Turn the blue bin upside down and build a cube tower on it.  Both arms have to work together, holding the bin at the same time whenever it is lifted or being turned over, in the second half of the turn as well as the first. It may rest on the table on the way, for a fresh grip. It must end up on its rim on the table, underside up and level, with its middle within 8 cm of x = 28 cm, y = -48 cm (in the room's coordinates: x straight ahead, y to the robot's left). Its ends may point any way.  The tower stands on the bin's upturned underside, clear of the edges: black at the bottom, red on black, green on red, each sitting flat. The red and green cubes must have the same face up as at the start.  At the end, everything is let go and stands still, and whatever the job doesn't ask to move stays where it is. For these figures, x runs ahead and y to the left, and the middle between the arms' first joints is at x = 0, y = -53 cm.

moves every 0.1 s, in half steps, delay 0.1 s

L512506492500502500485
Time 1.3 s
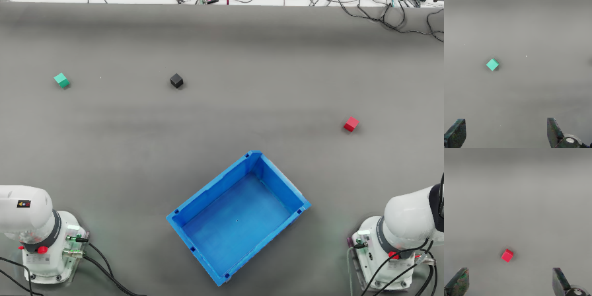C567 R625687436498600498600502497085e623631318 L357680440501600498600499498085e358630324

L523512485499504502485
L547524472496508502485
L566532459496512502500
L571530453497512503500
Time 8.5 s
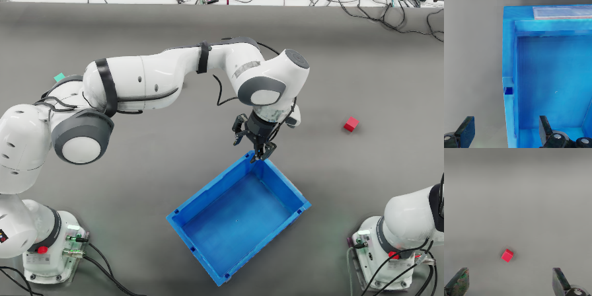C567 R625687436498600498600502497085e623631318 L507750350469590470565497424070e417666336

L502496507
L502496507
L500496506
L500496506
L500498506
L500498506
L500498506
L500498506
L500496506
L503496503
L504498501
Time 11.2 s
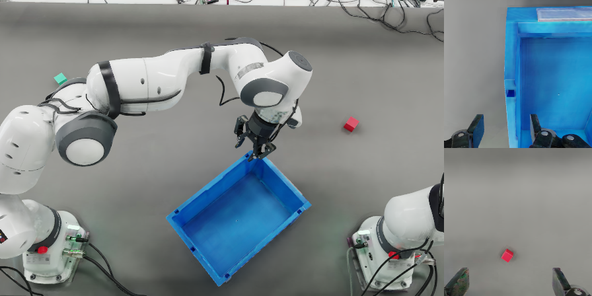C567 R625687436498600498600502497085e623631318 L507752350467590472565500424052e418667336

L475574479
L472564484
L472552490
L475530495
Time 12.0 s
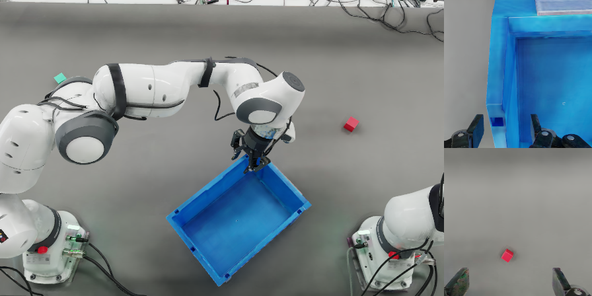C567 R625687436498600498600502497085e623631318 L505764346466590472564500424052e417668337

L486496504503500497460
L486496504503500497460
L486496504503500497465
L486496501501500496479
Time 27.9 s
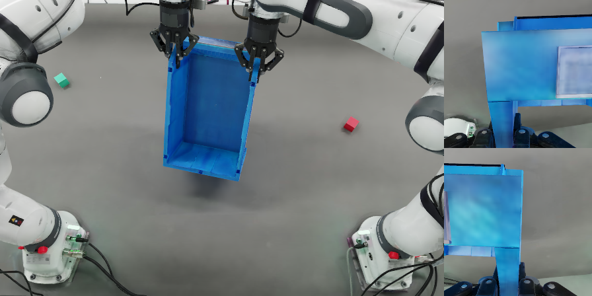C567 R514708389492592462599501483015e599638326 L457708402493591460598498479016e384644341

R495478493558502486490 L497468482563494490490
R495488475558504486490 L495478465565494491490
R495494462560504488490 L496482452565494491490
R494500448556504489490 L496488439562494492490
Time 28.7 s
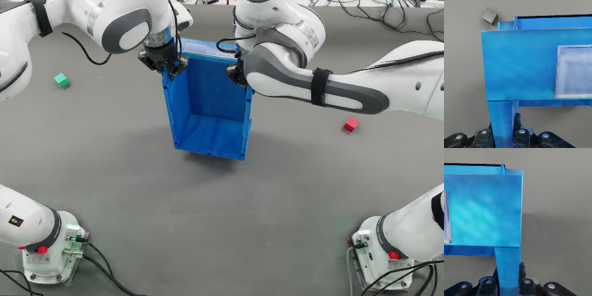C567 R511709377503600508599498486015e606629303 L454710389503600506598498481016e368626302

R506488492523506498490 L509476486528496498490
R507486501523506498490 L511474493525496498490
R507482501520506498490 L509472495523496498490
R507480501520508498490 L509470495521496500490
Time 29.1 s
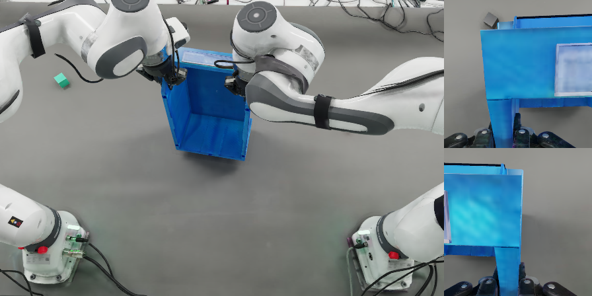C567 R511711374504599514599498486015e608628299 L453712385504599513598498481016e364626294

R506478500520508498490 L509468495521496500490
R507478501518508500490 L511466496520496498490
R509476502518508500490 L511466496520496498490
R509476508516506500490 L513464500517496499490
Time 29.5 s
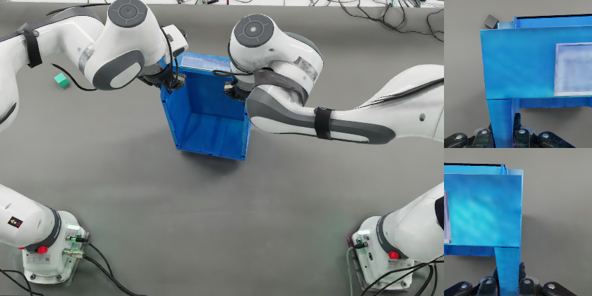C567 R510712372504598517599498486015e609628297 L453713383505598517598499481016e363626291

R511472512514508502490 L513462506514496499490
R510472516513508500490 L512460510513496500490
R510470519513508500490 L513458513511496499490
R510470519513508500490 L514460514511496499490
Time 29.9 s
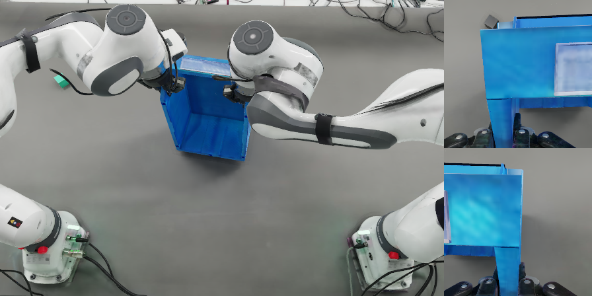C567 R510713371505598519599498486015e610628296 L452713381505598519598499481016e362626289

R510470519513508500490 L514460514511496499490
R510470519513508500490 L514460514511496499490
R510470519513508500490 L514460514511496499490
R510470519513508500490 L513460513511496499490
R508474515510508501490 L512462510510496501490
R508480509504506501490 L510470506506496500490
R506490505 L509480502
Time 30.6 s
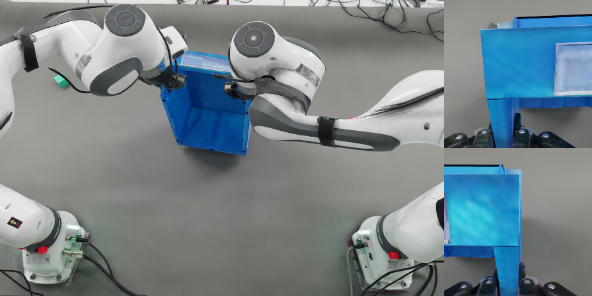C567 R511710372505597523599499484015e610628295 L453710383505597523598499481016e362626288

R506494505 L507488501
R505496504 L507490501
R505496504 L507490501
R505496504 L507490501
R505496504 L507490501
R505496504 L507490501
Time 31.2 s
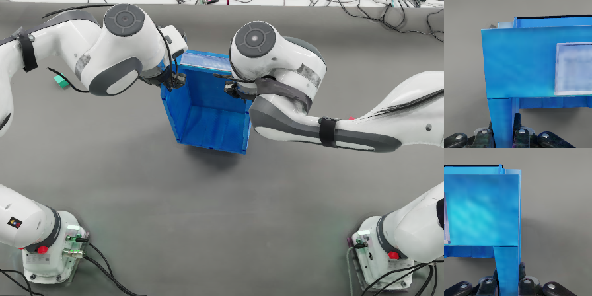C567 R511709372505597524599499484015e611628295 L453710383505597524598499482016e361626288

R505498504 L507490501
R503498503 L507492501
L504494501
R502504501 L504498501
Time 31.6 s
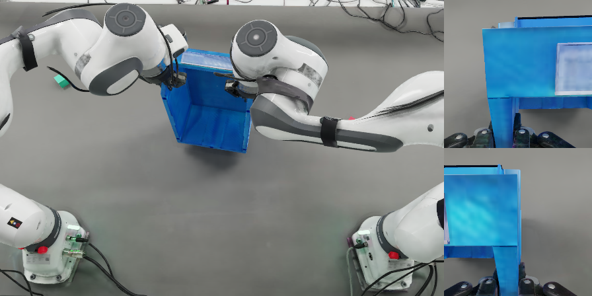C567 R511708373505597525599500484015e611628294 L454708383505597524598499483016e361626288

R502504501 L504500501
R502506501 L504500501
R502506501 L504500501
R503508500 L505504497
R503512497 L507508495496500502490
R505522494494502500490 L509518492493500502490
R508532491492502501490 L511526491493500502490
R506542490492502501490 L511536491493500502490
R505550491492502501490 L509544492493502502490
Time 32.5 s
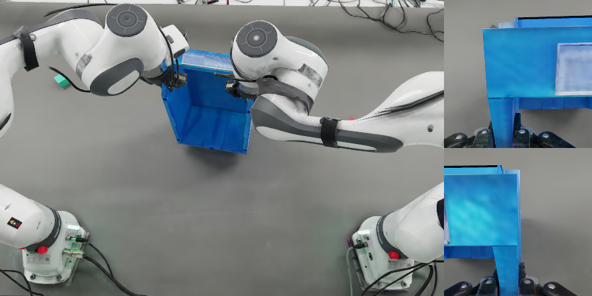C567 R512710372505597524599499484015e611628294 L454710382505597523599499483016e362626288

R504548493493502502490 L508542494494502500490
R503544497493502502490 L507540495
R501536498493502502490 L504532495
R500528497494502500490 L503524497
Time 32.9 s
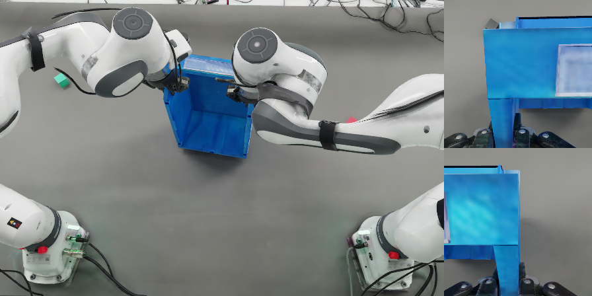C567 R512714372505597523599499483015e611628294 L455714382504598521599500483016e363626290

R498522499494502500537 L503518497498502499536
R498518499494502500537 L500514497500502500536
R497518500494502500537 L500514497500502500536
R497518500494498500527 L500514497500504500526
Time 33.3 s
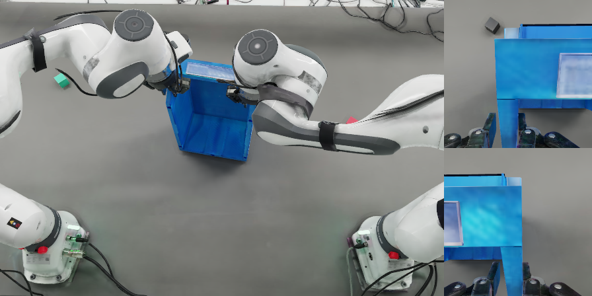C567 R513715372505597523598499481037e611628294 L455715382504598521599499485037e363626291

R497518497494496500515 L500514497500506500514
R497518497494496500500 L500514497499506502500
R495518496494496500500 L500514497499506502500
R495518496494496500500 L500514497499506502500
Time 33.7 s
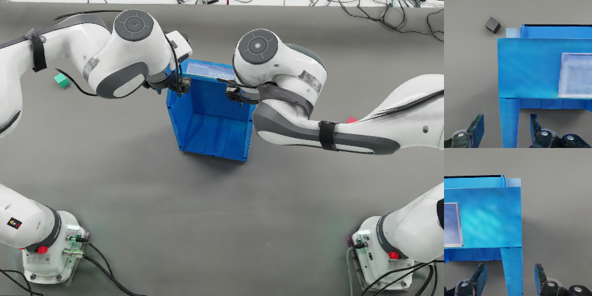C567 R513715372505597523598499481052e611628294 L455715382504598521599499486052e363626291

R495518496494496500500 L500514497499508502500
R495518496494496500500 L500514497499508502500
R495518496494496500500 L500514497499508502500
R495518496494496500500 L500514497499508502500
R494518498494496500500 L500514497499508502500
R494502495494494500500 L500502494497508500500
R492484494495494503500 L499488492497508497500
R490458487492488509500 L499460483492510491500
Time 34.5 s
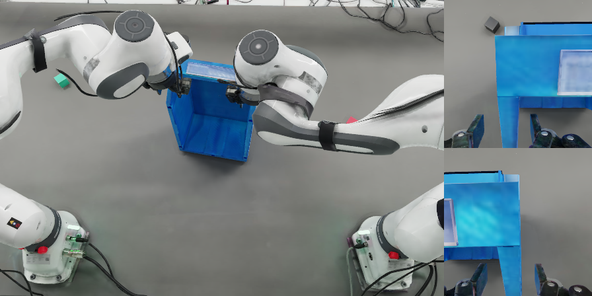C567 R513716371505598521598500481052e611628294 L455715382504598521599500483052e363626290

R490434481489484517500 L498436477486512486500
R492414478485478527500 L493416468476518475500
R498406477483472533500 L490404463469522469500
R511416478482468537500 L477416465466526463500
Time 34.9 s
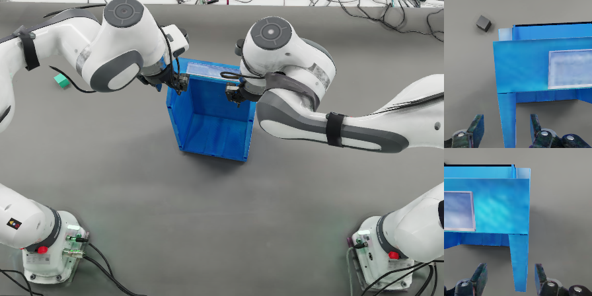C567 R510707368492599513599510489052e615628291 L455707380513598513597491477052e360626289

R522432477481468539500 L469430469462528461500
R545462475479468540500 L453456479461528459500
R558484471479466540500 L445474485461530459500
R568500471478466542500 L441488495462530458500
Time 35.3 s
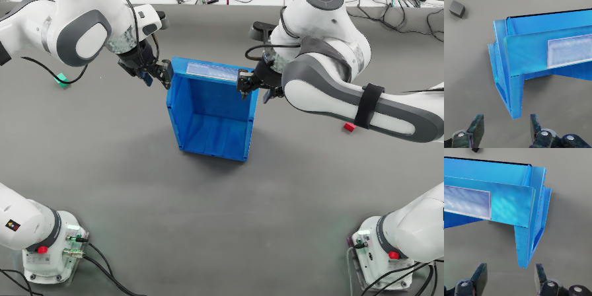C567 R514699367473596501596527500052e622628286 L449700379527596495591472468052e356626288

R570508472480466543500 L446496502462528458500
R561514483480466543500 L464508515461528457500
R550518493478466542500 L483518530461528457500
R535524508477464540500 L503526549461528457500
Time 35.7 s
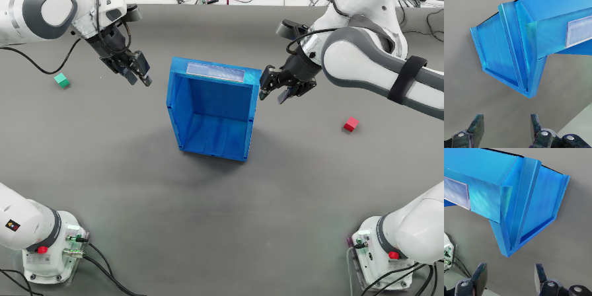C567 R525700367452586484586550511052e630628283 L437701380544585471577448463052e355626295

R521528525475464542500 L517530567461530457500
R509534542475464542500 L525530579462530458500
R499542557475462539500 L526530587462530458500
R493546567474462538500 L524528593462528458500
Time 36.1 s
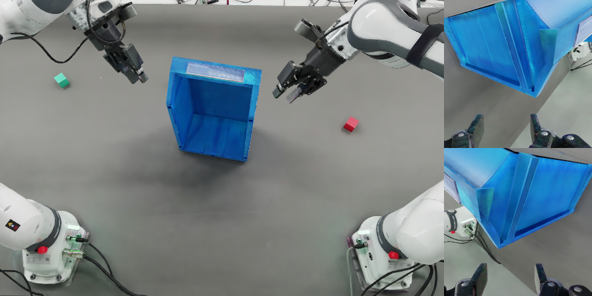C567 R531703370439572469572568516052e630628289 L436706386551571452563431464052e360627311

R490544575474462538500 L520528595463528456500
R487544581475462536500 L517526595462528455500
R492546584476460538500 L516526597463528454500
R496548586476460538500 L517526595465528455500
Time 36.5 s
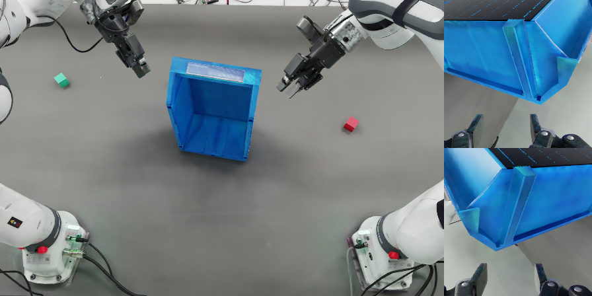C567 R533708378431551448550585517052e618630310 L437713398554548431542413474052e371639339

R501550587476460538500 L518526594465528455500
R498548584475462539500 L533518579466528453500
R491546579475460539500 L544512568466528453500
R476538566476462538500 L554502551469526456500
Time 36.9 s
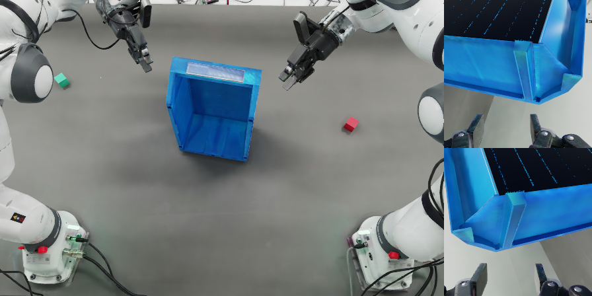C567 R535713388431532435531594513052e606638330 L439718406552526419525404485052e375657359

R464532553480464533500 L554496538474522463500
R459524539484466528500 L549490528479518469500
R469516524489474519500 L530484523487510478500
R476508516491478514500 L517478520492506485500
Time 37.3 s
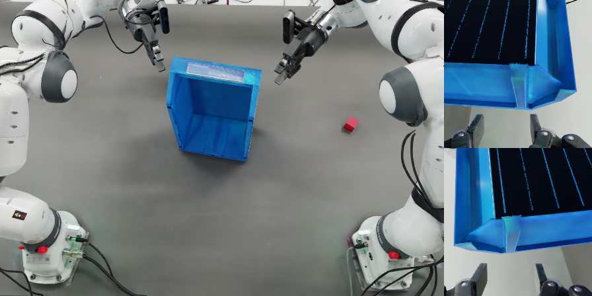C567 R531717395436514424513599507052e600653348 L447721409545507411508400496052e377678371

R480504512493482512500 L507474519495502488500
R481500510493482512500 L506470518493502489500
R481502510491484511500 L507472516493500489500
R482508509490484512500 L510476513491500489500
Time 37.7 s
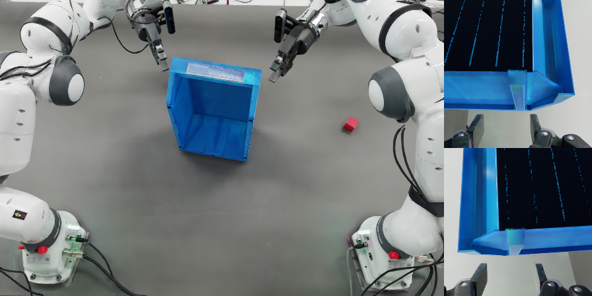C567 R527716397441508420505600505052e598660354 L448720410542505409505400497052e378686374

R482512509489484509500 L508482512491500489500
R484514507489484509500 L505482512492498491500
R488512505491486505500 L503482513494498492500
R493510502493488502500 L501478511494498492500
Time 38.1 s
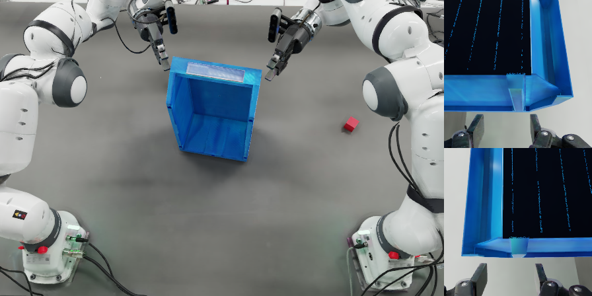C567 R525716398443503418500600503052e597665357 L449721411541503409504400498052e379689375

R496508499494490500500 L501476511494498492500
R498506499493492499500 L502476510494498492500
R497504497493492499500 L502478510494496492500
R497506497493492499500 L502478510492496494500
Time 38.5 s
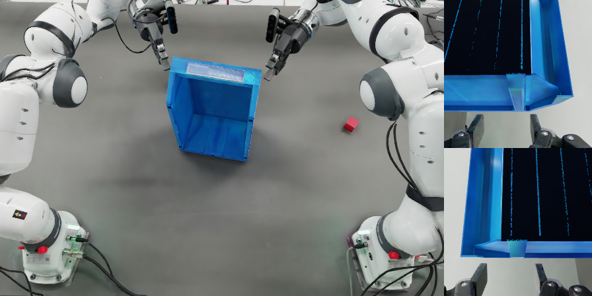C567 R525716399444502417499600503052e597667358 L449721411540503409503400498052e379690375

R497506497494492498500 L502478510492496494500
R497508497494492498500 L502478510492496494500
R497508497494492498500 L502478510492496494500
R498508496494492498500 L502478510494496492500
R498510496494492498500 L502478510494496492500
R498510496494492498500 L502478510494496492500
R498510496494492498500 L502478510494496492500
R498510496494492498500 L502478510494496492500
R498510496494492498500 L502482507494498495500
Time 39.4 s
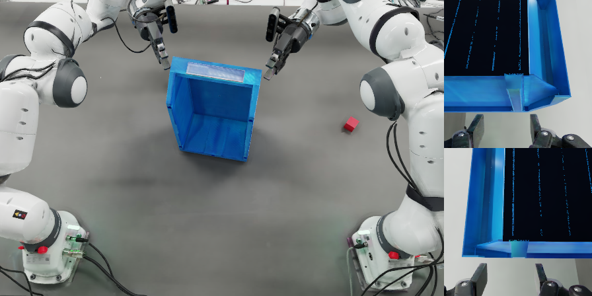C567 R525716399444502417499600504052e597667358 L449720411541502409502400499052e378690375

R497510497494494498500 L499490504
R497508497494496498500 L500496503
R498504499
hold
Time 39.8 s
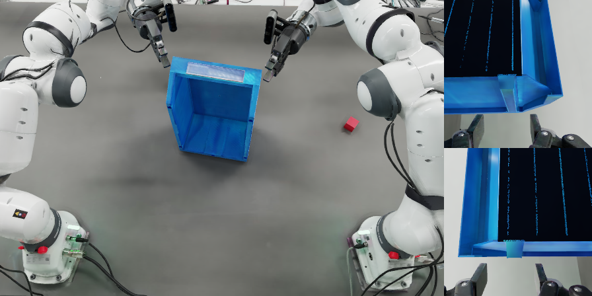C567 R525718398447501416499600501052e596669360 L449718412542499409501400501052e378690375

R502494501
R502494501
R499494502
R497496500
